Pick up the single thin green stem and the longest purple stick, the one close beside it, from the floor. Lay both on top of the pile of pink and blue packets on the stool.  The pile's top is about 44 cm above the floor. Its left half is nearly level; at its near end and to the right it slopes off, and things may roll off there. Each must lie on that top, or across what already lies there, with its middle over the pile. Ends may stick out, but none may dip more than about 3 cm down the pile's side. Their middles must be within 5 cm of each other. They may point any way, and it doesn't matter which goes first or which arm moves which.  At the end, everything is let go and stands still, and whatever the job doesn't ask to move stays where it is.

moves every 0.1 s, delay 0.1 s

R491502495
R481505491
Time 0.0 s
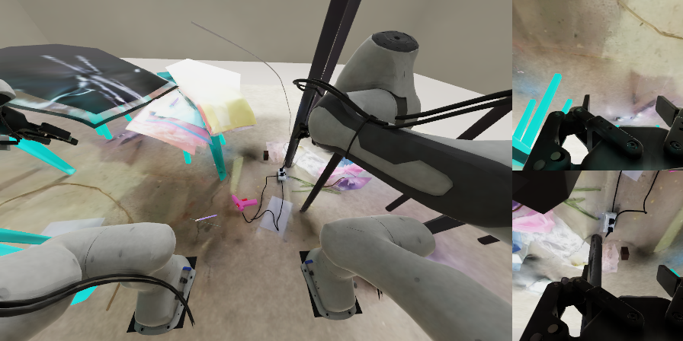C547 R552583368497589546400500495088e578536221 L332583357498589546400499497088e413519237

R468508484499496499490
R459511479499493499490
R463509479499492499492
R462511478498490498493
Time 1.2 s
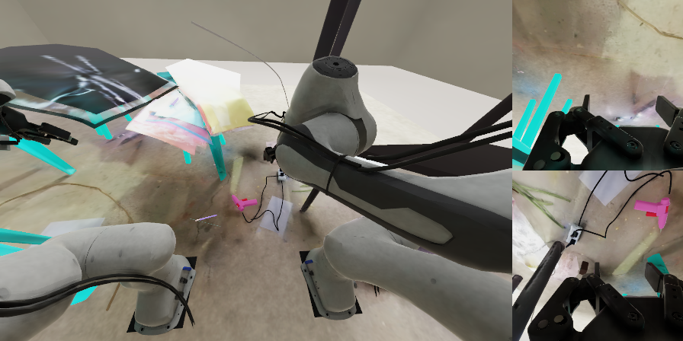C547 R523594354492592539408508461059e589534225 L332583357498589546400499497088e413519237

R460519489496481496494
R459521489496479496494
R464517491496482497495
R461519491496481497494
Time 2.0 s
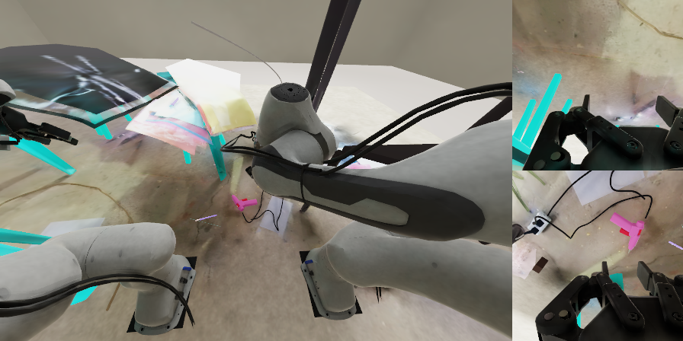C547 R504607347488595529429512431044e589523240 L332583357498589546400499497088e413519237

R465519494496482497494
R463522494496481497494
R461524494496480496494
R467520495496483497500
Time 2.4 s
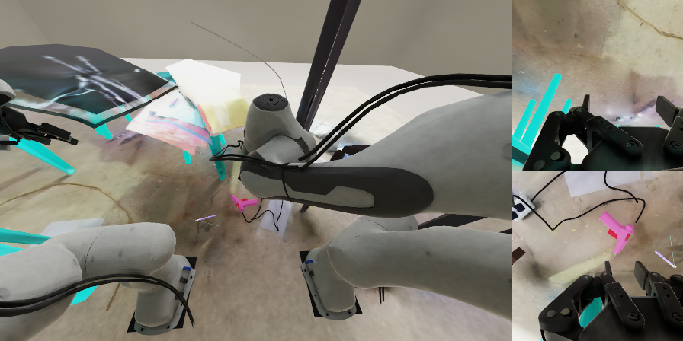C547 R496614345488596523443512419034e585517249 L332583357498589546400499497088e413519237

R464523495496481496494
R462524495496480496494
R467520497497482496495
R464523496497481496500
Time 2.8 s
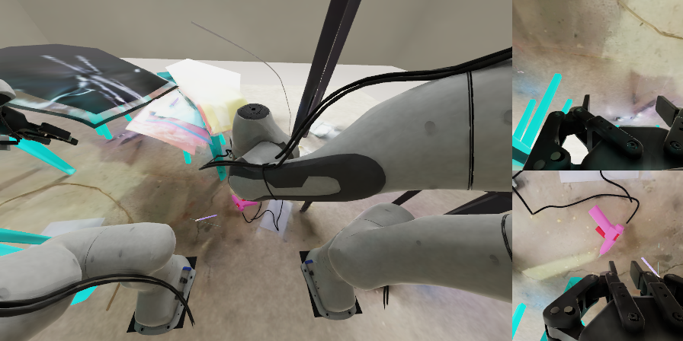C547 R487621342488598518459511410025e579513260 L332583357498589546400499497088e413519237

R462525496496480495500
R466522497497482496500
R463524496496481496500
R460526496496480496500
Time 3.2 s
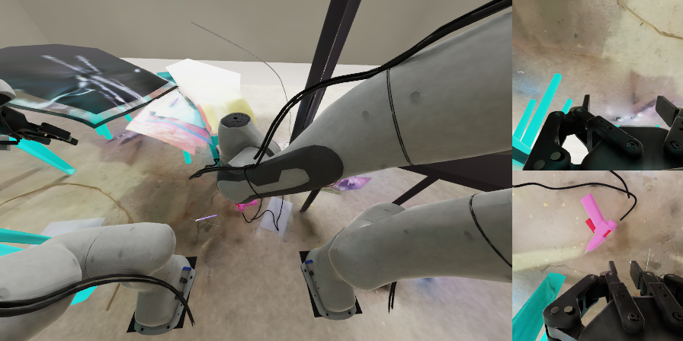C547 R479628340490599512476510404025e571511270 L332583357498589546400499497088e413519237

R464523497497482497500
R461525496497482497500
R460527496497481496500
R462525496497482497500
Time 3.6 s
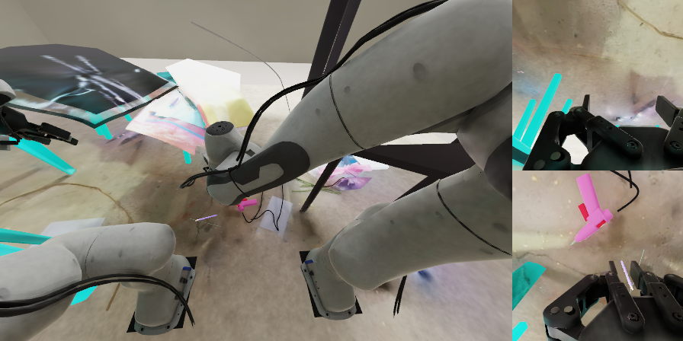C547 R471636338493599508493508401025e563511282 L332583357498589546400499497088e413519237

R460528496496482497500
R459531496496482497500
R460532497496482497500
R461536497496483497500
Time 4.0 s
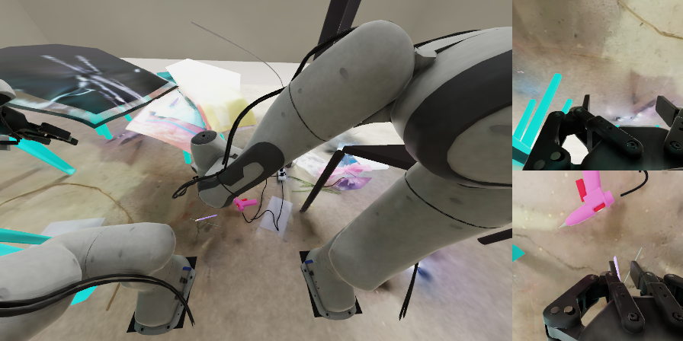C547 R462644336497600504511505401025e554514293 L332583357498589546400499497088e413519237

R463539497496485497500
R466540498497487497500
R472532500498490498500
R477528503499494499500
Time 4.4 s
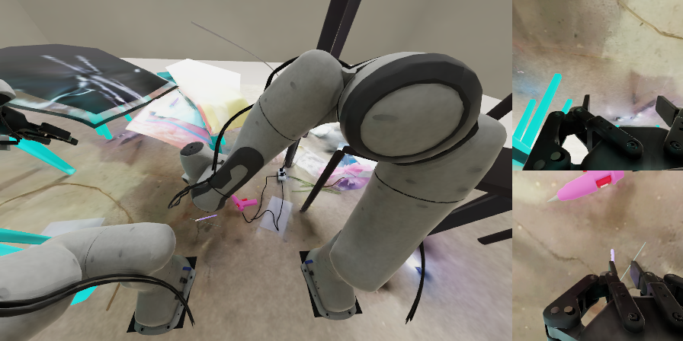C547 R454656334500600500525500403025e545520305 L332583357498589546400499497088e413519237

R481524505500496500500
R484521505
R486518505
R488515504
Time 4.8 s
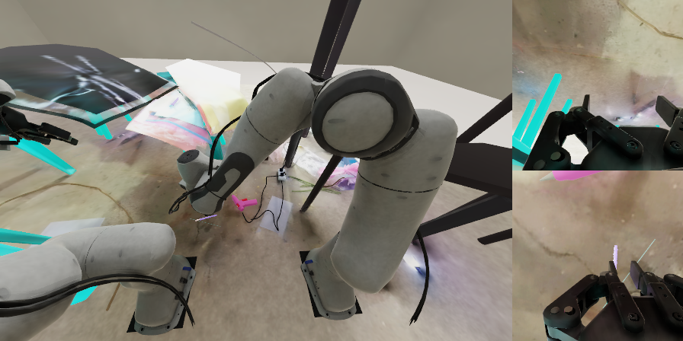C547 R450664334501600498530498405025e539525311 L332583357498589546400499497088e413519237

R489512504
R490509505
R490508505
R490508505
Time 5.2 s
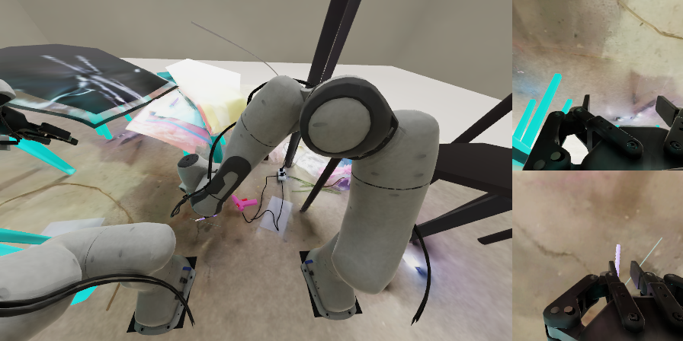C547 R449668333501600498531498405025e536527313 L332583357498589546400499497088e413519237

R491508504
R492506504
R493503505
R493500505
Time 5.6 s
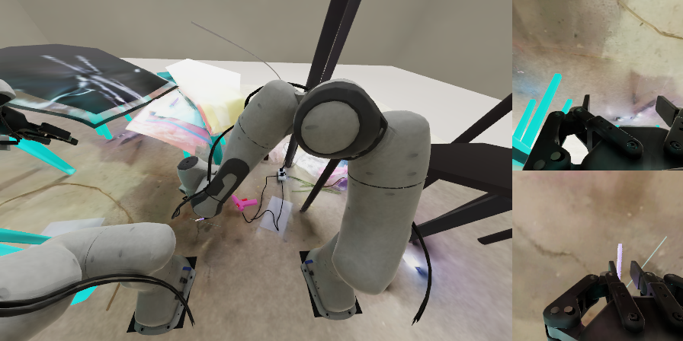C547 R448670333501600498531498405025e534529314 L332583357498589546400499497088e413519237

R494499505
R494498505
R495499505
R495499504
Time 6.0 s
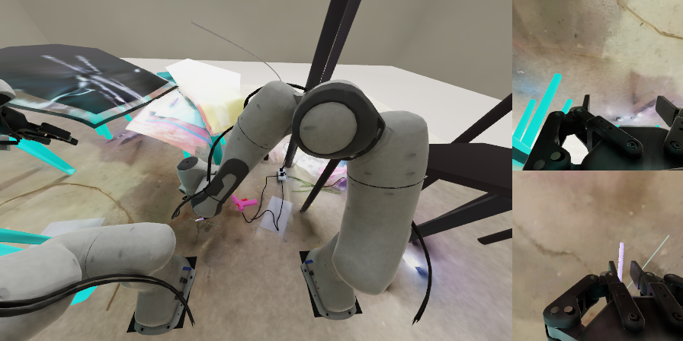C547 R447670334501600499530498405025e534529314 L332583357498589546400499497088e413519237

R497499502
hold
hold
hold
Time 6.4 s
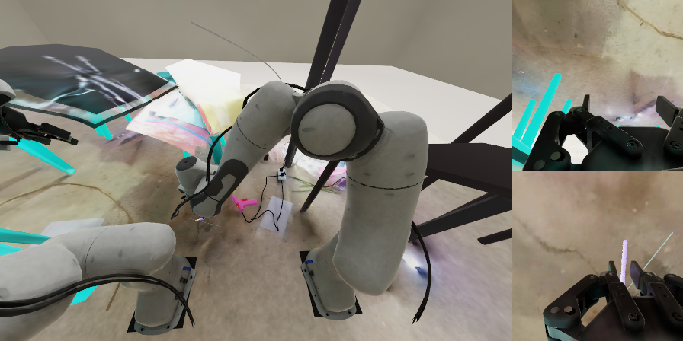C547 R446670334501600500530500404025e533529314 L332583357498589546400499497088e413519237

hold
R500503498
R500505496
R500505496500499500500
R500506495
R500507495500498500500
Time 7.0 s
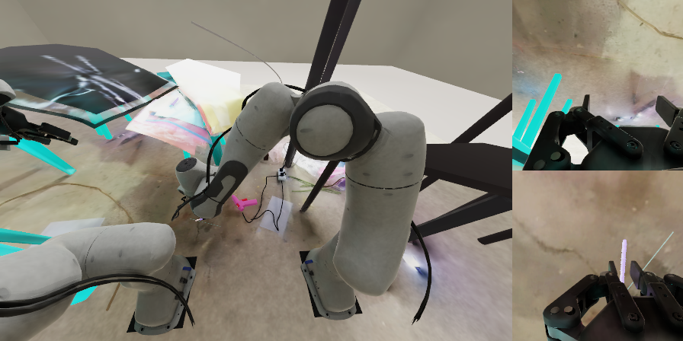C547 R446671334501600500530500405025e533530314 L332583357498589546400499497088e413519237

R500506496
R500507497
R501507498
R501506498
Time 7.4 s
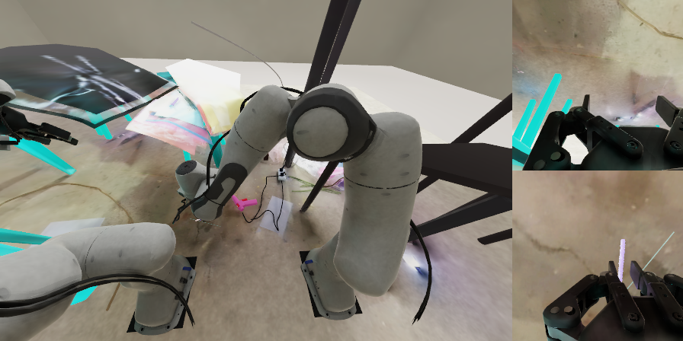C547 R446673333501600500531500405025e532531315 L332583357498589546400499497088e413519237

R500506499
R500507499
R500508499
R500509500
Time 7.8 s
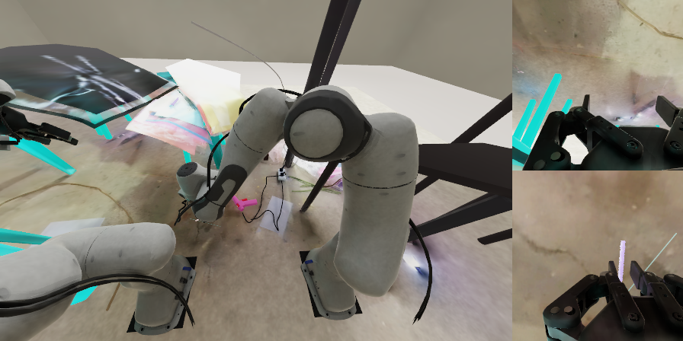C547 R446675332500600500532500405026e531532315 L332583357498589546400499497088e413519237

R501511499
R501514499
R500500500
R500500500500500500500
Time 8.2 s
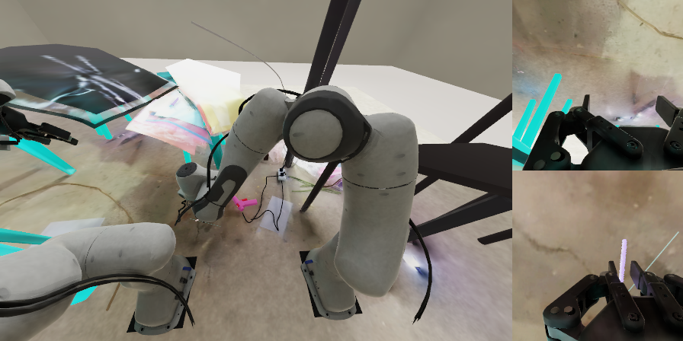C547 R446675333500600501532501405026e531532315 L332583357498589546400499497088e413519237

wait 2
R500501500
R500503500
R500503500500500500488
R500504500500500500488
R501504500500500500477
